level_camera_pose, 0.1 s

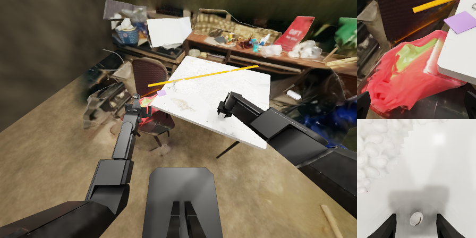R 297 578 368, 1 100 0, 88 -1 -47, 41. L -239 511 388, -8 54 84, 99 16 -1, 99. Base. Camera 594, 0 86 50, 100 0 0
R574645342501600500588499453041 L440628347492554584599516499099 B500500500

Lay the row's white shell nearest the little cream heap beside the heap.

R575645342501600500588499453041
